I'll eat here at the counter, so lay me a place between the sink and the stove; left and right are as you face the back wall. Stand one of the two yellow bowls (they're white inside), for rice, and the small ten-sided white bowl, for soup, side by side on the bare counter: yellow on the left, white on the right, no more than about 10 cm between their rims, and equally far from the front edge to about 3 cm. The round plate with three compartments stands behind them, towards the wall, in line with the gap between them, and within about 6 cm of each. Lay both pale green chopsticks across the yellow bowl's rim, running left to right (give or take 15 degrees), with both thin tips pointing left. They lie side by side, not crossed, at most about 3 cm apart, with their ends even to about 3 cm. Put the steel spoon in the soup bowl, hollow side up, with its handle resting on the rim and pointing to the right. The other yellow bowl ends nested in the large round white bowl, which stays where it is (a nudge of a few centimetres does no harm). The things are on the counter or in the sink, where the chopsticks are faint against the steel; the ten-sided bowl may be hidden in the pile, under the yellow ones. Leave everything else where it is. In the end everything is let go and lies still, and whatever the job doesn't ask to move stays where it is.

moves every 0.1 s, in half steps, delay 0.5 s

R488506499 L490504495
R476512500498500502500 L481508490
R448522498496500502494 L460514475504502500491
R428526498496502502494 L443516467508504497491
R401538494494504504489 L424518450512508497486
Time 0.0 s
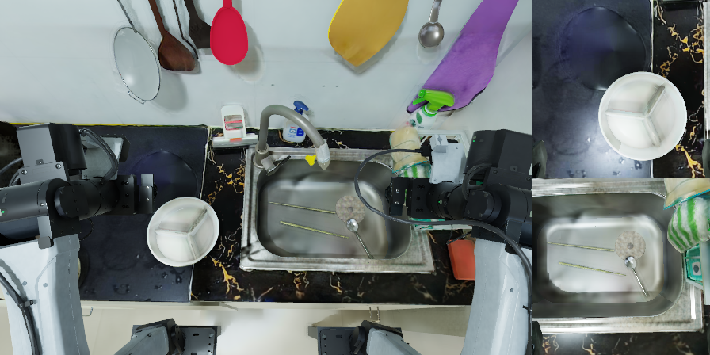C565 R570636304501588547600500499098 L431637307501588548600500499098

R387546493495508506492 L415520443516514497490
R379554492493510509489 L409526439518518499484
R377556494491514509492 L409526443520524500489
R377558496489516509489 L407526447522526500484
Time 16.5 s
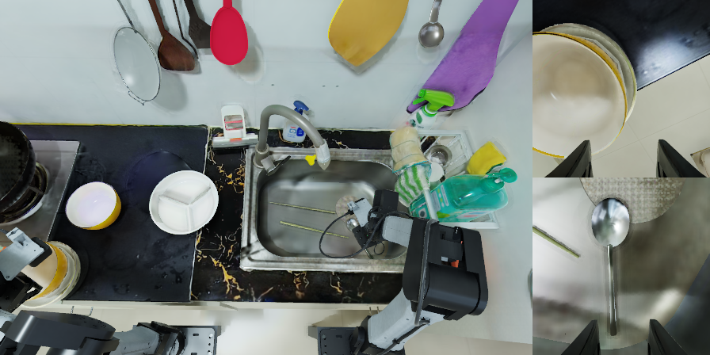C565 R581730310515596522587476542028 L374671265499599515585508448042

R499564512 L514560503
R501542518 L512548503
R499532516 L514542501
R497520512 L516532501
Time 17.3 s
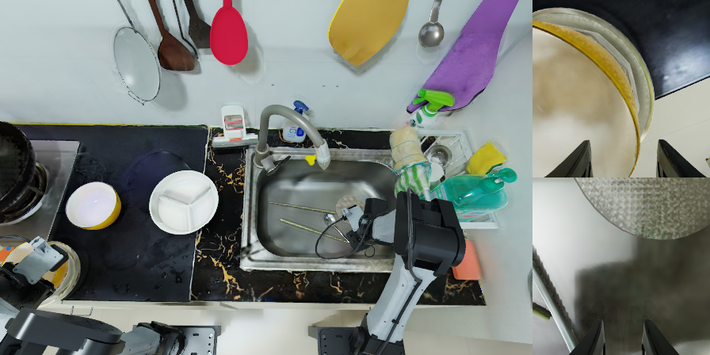C565 R581750310515597520588478543024 L372686265492598515585515449042

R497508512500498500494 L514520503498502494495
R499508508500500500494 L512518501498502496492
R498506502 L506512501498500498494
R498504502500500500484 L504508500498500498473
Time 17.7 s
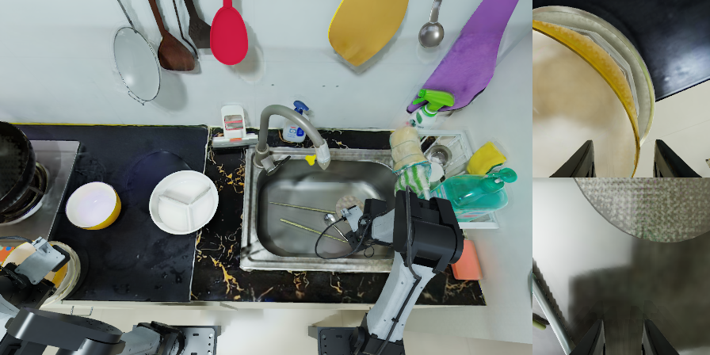C565 R581751310515597520588478543024 L372687265492598515585515450035

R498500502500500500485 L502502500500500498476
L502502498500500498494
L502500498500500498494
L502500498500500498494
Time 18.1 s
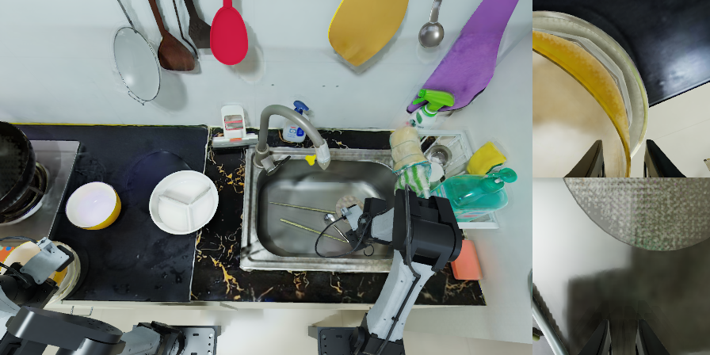C565 R581752311515597520588478543016 L374689265494599514585513449024

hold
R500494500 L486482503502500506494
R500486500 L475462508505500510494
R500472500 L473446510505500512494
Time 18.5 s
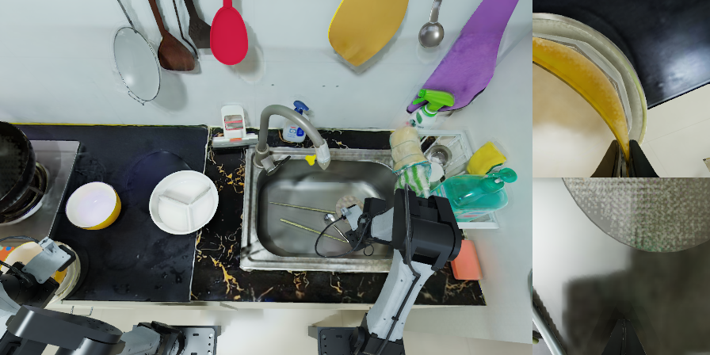C565 R581752312515597520587478543000 L374689265493599514585513449007

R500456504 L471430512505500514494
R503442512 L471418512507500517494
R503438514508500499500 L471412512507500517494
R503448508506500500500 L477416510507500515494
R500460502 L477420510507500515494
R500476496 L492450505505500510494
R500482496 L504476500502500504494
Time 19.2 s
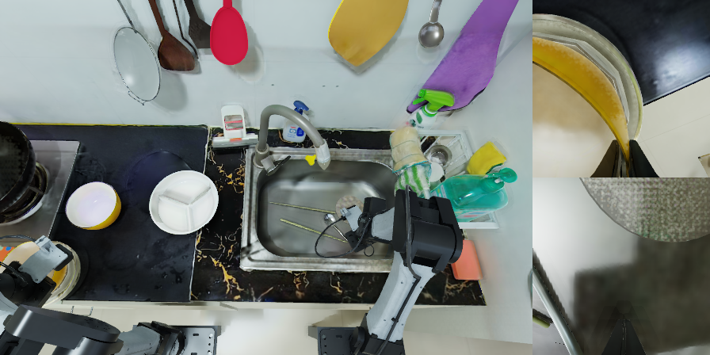C565 R581749311514597518588479544000 L374685265495599513585511449007

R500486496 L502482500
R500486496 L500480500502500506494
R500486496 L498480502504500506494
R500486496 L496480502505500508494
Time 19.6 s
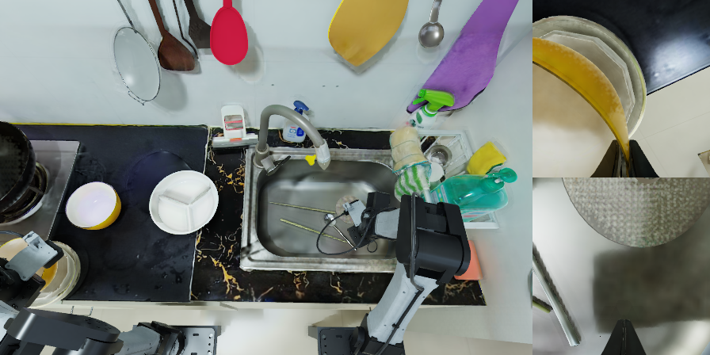C565 R581743313515597520587478543000 L374679265495599513585511449007

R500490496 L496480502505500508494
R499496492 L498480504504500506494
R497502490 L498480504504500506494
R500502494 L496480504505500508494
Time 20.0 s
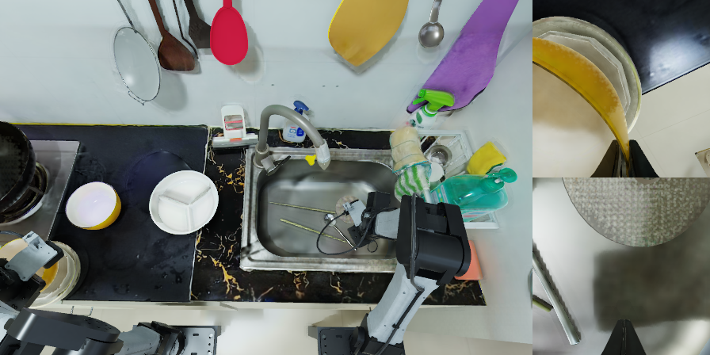C565 R581743312515597520587478543000 L375679265497599512585509449007

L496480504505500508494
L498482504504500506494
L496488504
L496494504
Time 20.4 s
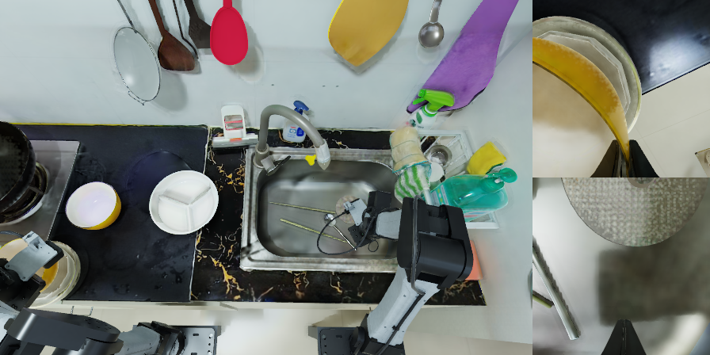C565 R581741312515597521587477543000 L375679265497599512585509449007

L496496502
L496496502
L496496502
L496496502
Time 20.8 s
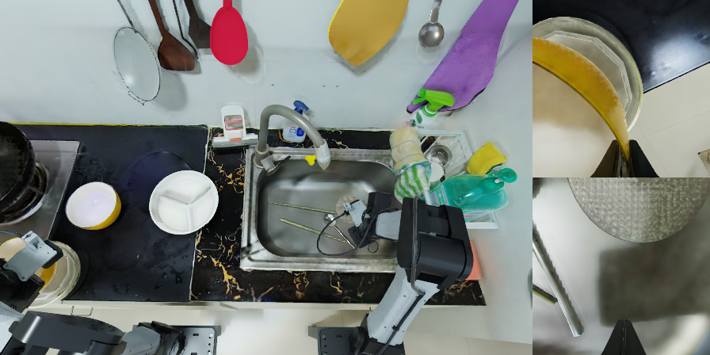C565 R581742312514597520587478543000 L375677265495599514585511449007

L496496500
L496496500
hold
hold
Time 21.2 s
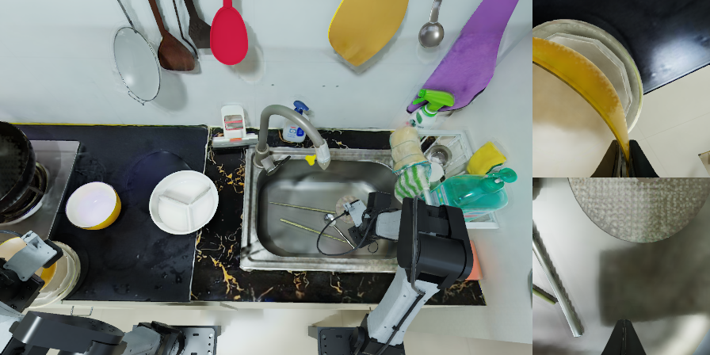C565 R581742312514597520587478543000 L375677265495599514585512449007

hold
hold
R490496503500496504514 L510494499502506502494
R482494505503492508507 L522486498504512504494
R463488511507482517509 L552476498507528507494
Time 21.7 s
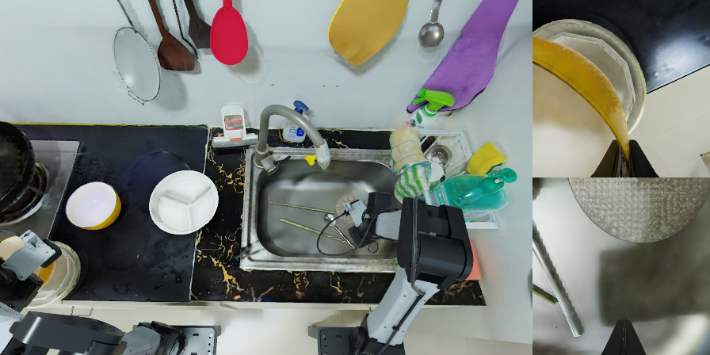C565 R581742312514597520587478543000 L374676265494599515585513449007

R445484513508472527500 L582474495509540509494
R431482514511466533512 L622496498502550506494
R425482514513462535509 L649520502496556502494
R435488509512468529508 L663550507488554497494
R444492507510472525500 L661568505481546494494
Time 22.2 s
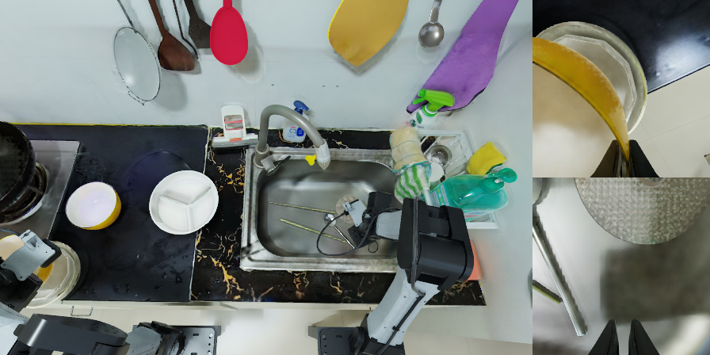C565 R579741313511597522587480545008 L375673266490598517582518446007

R462494505507482515500 L648582498475534492494
R476496506505488510500 L634590491473522492494
R486498505504494506500 L595600484475508494494
R490498505 L561606481478498496494
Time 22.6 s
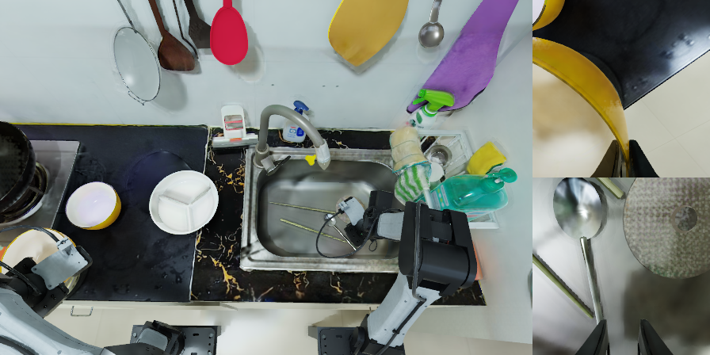C565 R570738315492596527581491557021 L397670266489597522564524427007

R492500503 L525602482482490499494
R494500502 L508594479484490499494
R494500502 L500580478486492501494
R496500500 L500572478486496501494
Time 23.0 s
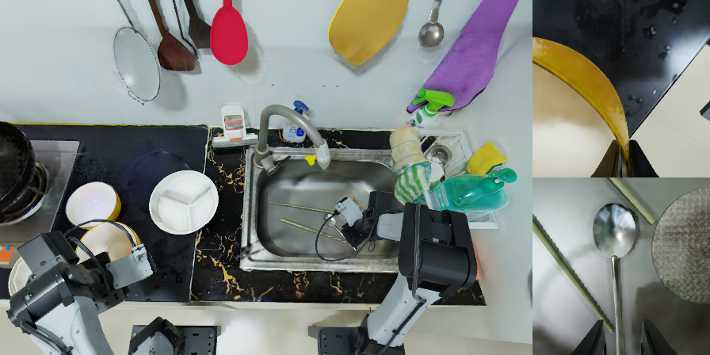C565 R567738315484595528578494562023 L422680268496598518544517412007

L502558478486498501494
L502550478486498501494
L502538480486500501494
L502532480486500501494
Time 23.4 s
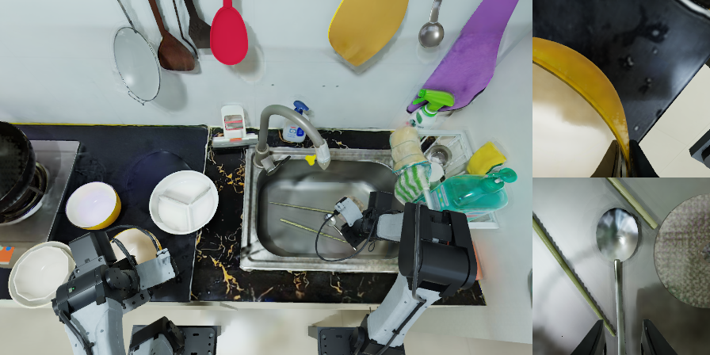C565 R566738315483594529578494563023 L425693268496599515547515413007

L502528480488500499494
L502530480488498499494
L502528480488500499536
L502528480488500499536
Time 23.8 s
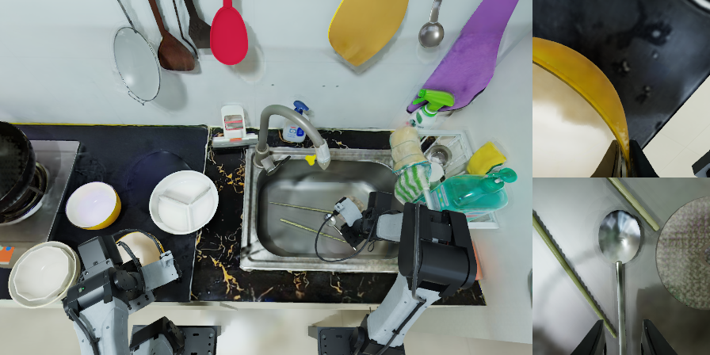C565 R566738315483594529577494563023 L425697268496599515547515413007

L502524480486498499522
L503520482488498499500
L501512488492500499500
L501508494
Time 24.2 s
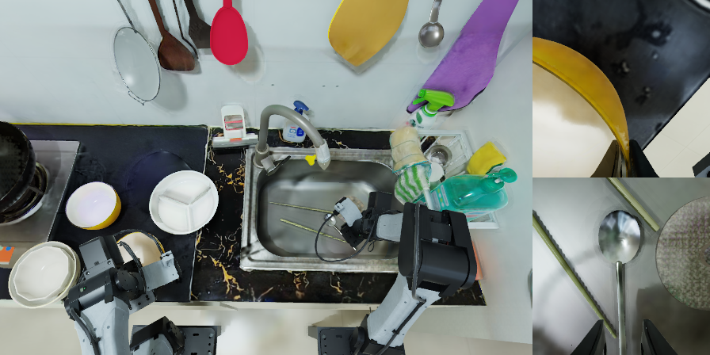C565 R566738315483594529577494563023 L425698268495599515547515413019

L502504498
hold
hold
hold
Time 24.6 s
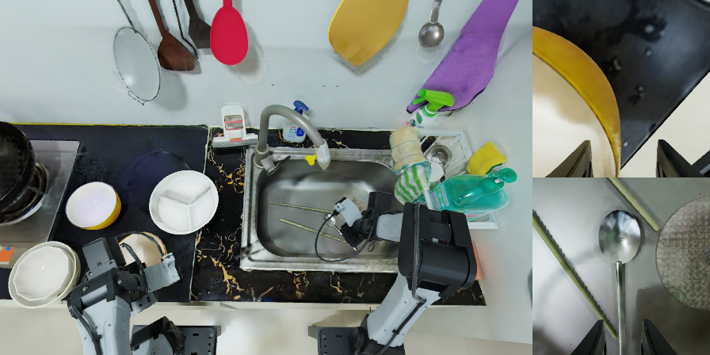C565 R566738315483594529577494563023 L425700266495599510548511413041

R500510504 L495480510504500504500
R499520506 L490460519510500505500
R497546506 L490438521511500507500
R494572500494502500500 L490418521513500507500
R494580497490502501500 L495412512510500505500
R496572502492504501500 L498410502508500505500
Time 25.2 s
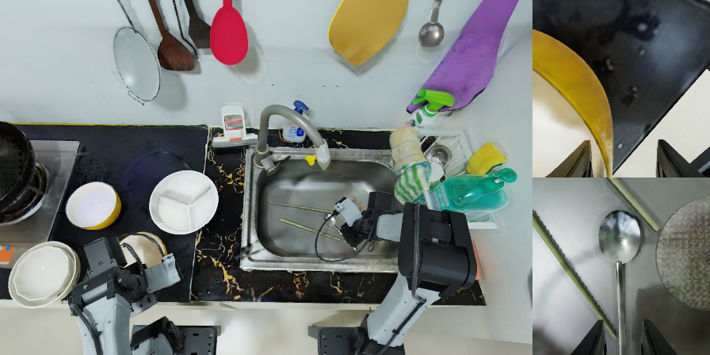C565 R566738316483594530577494563023 L425701265496599509547510413041

R501552510496504500500 L492406497506494503500
R503540510496504500500 L481402494504490502500
R502528506496504500500 L434434499502470500500
R502522506 L394468505500454496500
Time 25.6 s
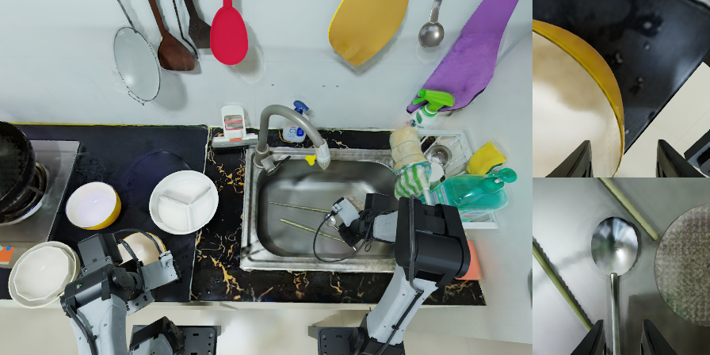C565 R564745317482594531576493564023 L425693266495599510547511412041

R502518504 L366494509497444492500
R504518504496504500500 L357494516502444496500
R504518502496506500494 L355490520504442500500
R504518504496506500494 L355488520504440502500
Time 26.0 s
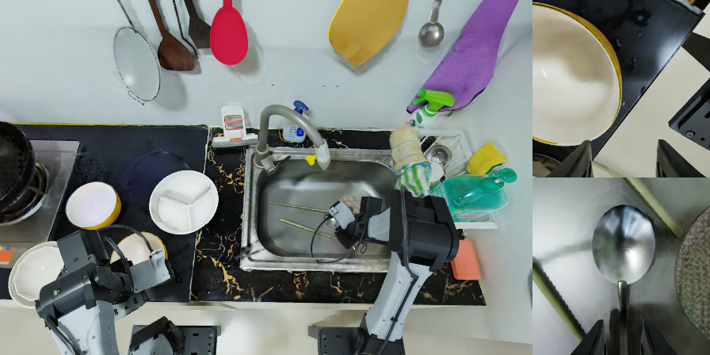C565 R564750317482594530576494564023 L422679264494599510554512417041

R502514500496504498494 L373490517504444502500
R502508502 L389488513502448504500
R502504502500502498483 L416486509502460506500
R502502500500502500484 L434484505503468508500
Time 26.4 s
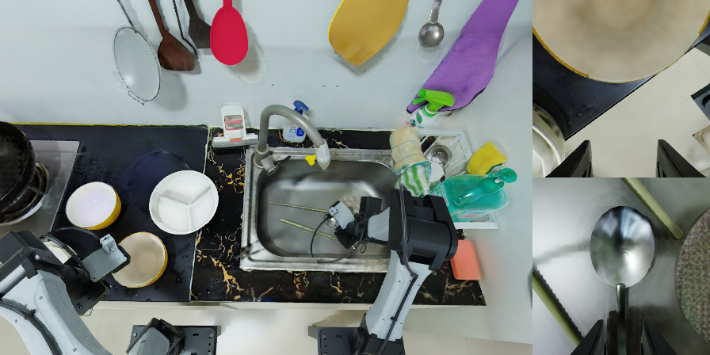C565 R564751318482594531576494564022 L399682264497600502579503439041

R502494498 L460484501502480506500
R502488498 L472484502502488506500
R502472498 L478484502502492506500
R502456498 L480484502502494506500
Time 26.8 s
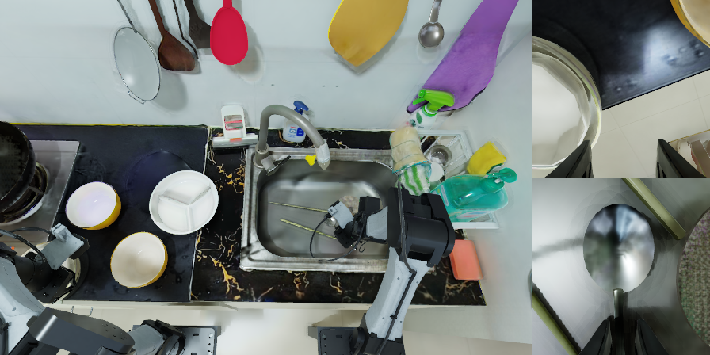C565 R564752318483594530577494563006 L382683267498600501592502461041

R502442504 L480484502504494506500
R503434510 L482486501504496506500
R502446504 L486488501
R502458498 L492494503
